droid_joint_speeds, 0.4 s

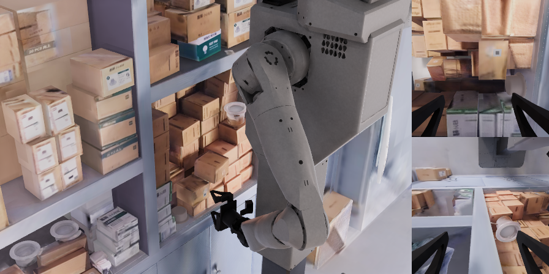R joints 52 -82 -50 153 3 33 91, 238 -273 501, 0 4 -100, 3 100 4, 89. L joints -48 21 -19 -100 -81 12 -42, 220 140 137, 97 -24 -1, -1 0 -100, 89. Camera -806 1328 1284, 58 -65 -49, -75 -67 0

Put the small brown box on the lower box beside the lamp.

[0.00, 0.00, 0.00, 0.00, 0.00, 0.00, 0.00, 0.01, 0.00, 0.07, -0.04, -0.01, 0.05, 0.04, -0.01, 0.00]
